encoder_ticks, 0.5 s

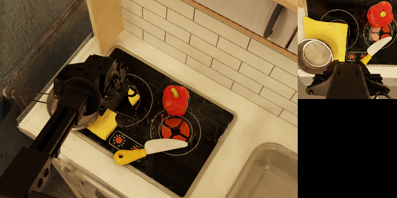R joints 17 10 23 -1 54 16, 291 82 82, 2 -2 -100, 2 -100 2, 32. Camera 96 -113 765, 34 22 -92, 54 -84 0
2246,2164,2309,2040,2658,2228,32

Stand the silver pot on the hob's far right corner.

2301,2205,2286,2053,2648,2246,31
